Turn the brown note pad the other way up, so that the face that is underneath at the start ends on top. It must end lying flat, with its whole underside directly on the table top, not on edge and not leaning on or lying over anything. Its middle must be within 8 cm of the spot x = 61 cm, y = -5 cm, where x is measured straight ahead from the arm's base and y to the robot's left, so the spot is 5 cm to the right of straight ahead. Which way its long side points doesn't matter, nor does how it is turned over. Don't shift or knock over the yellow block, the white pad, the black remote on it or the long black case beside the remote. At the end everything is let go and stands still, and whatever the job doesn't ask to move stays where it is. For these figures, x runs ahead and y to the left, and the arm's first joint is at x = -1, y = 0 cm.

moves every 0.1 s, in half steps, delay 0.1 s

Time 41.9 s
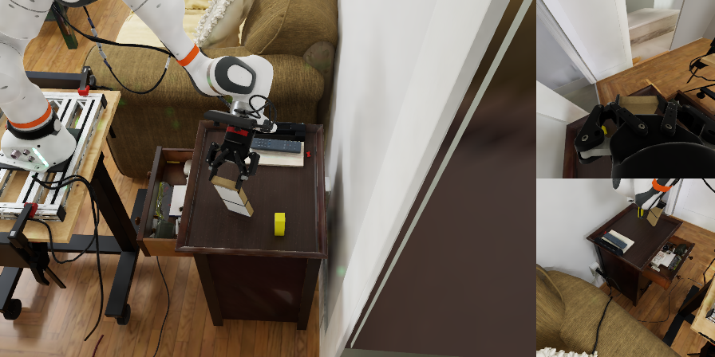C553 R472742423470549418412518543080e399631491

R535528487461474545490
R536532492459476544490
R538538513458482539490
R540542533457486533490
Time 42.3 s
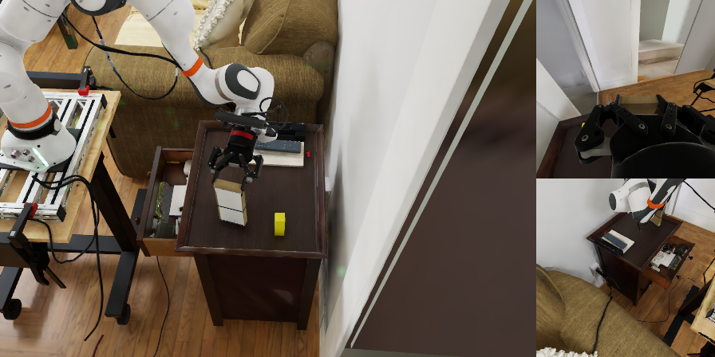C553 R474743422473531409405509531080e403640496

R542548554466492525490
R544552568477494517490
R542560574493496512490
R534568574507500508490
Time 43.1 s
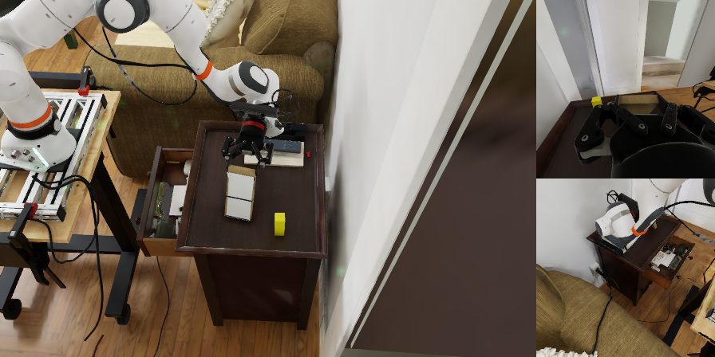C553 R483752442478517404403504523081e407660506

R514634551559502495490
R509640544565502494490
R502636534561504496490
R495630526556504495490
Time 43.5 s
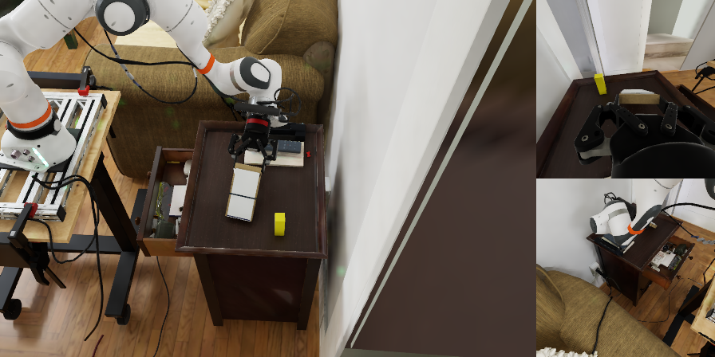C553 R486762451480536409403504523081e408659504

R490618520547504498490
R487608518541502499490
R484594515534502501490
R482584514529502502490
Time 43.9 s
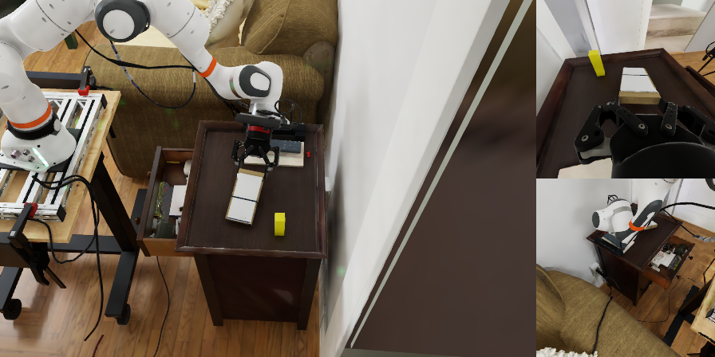C553 R488775454482554418403503524081e410658499

R482566511523502503490
R481554508518502503490
R481546505515504504514
R481542505514504505507
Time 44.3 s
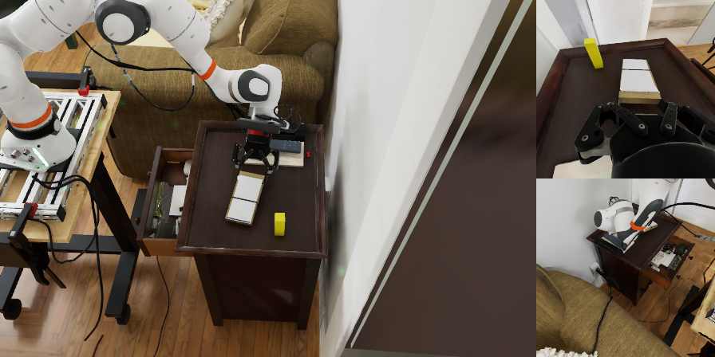C553 R488780455483560422403503524081e410658497

R482542504512504504507
R482540504512502504500
R487534500509502504500
R491524498505500504500
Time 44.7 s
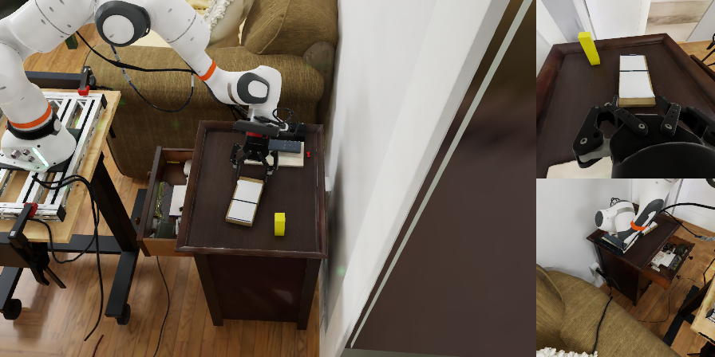C553 R487783456481563424403502525088e411658496

R497514500
R502506501
R503502502
R503500502
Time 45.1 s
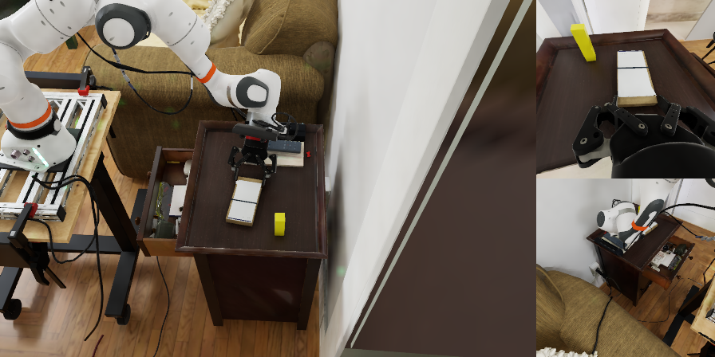C553 R486785455480564426403500526088e411659495

R504498501
R510470520
R514444541
R516396548
R509354547
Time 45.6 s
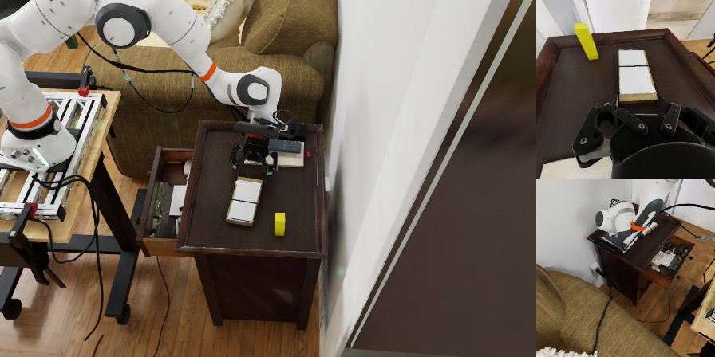C553 R487784457481565426403500525088e411659495

R501372531
R494408515
R482452501
R475480493
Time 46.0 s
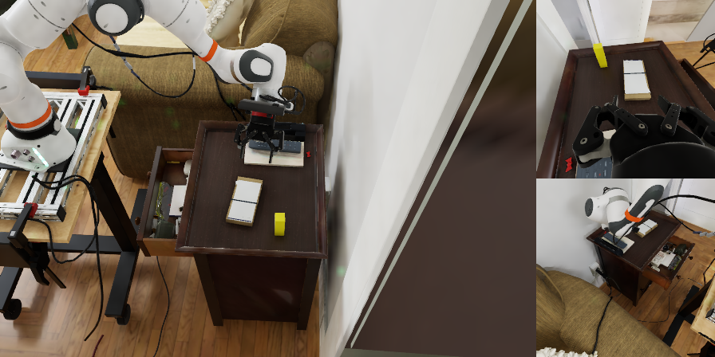C553 R491768464483565426403501524088e408651497

R473490492
R478488493
R484486495
R491484498
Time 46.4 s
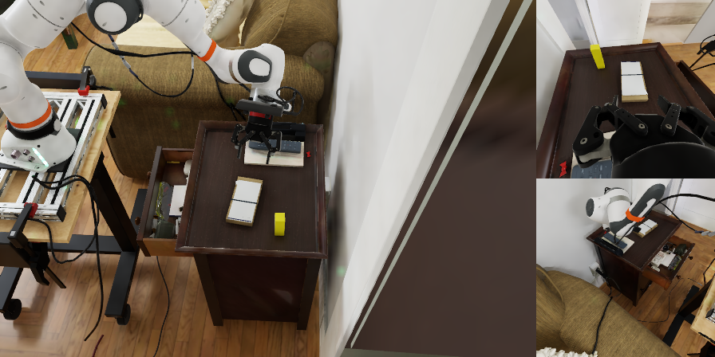C553 R489768463481564426403500524088e408650497

R497484500
R499490502
R500496503
hold
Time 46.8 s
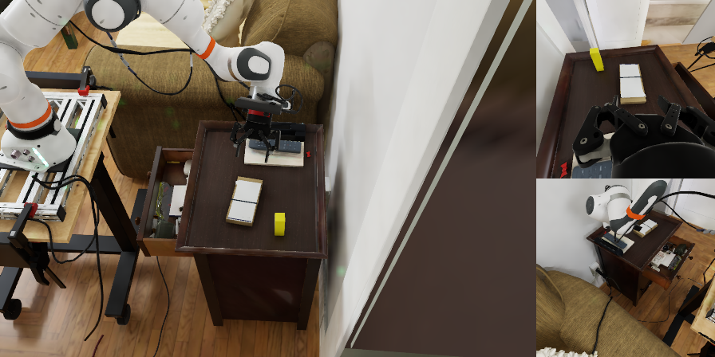C553 R488766463480564426403500525088e407648497

R500504500
R501504498
R504504498
R504502498
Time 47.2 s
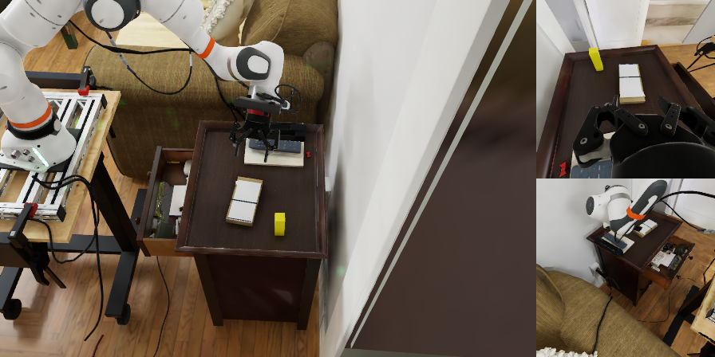C553 R487766463480564426403499525088e407648497

R506502499
R506502499
R506502499
R506502499
R506502499
R506502499
R506502499
R506502499
R506502499
R506502499
R504502498
R503504500
hold
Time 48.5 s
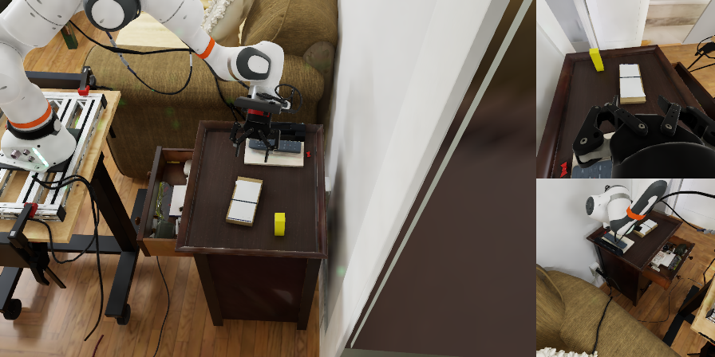C553 R488766463481564425403500525088e407648497

hold
hold
hold
hold
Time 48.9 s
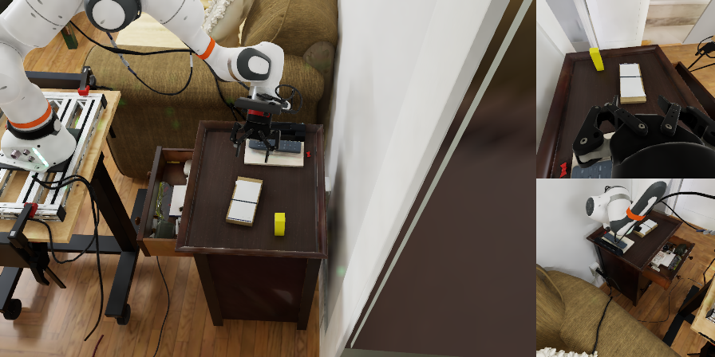C553 R488766463481564425403500525088e407648497

hold
hold
hold
hold
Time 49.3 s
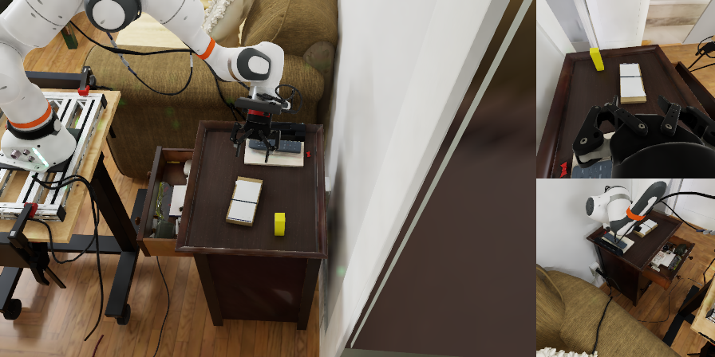C553 R488766463481564425403500525088e407648497

done
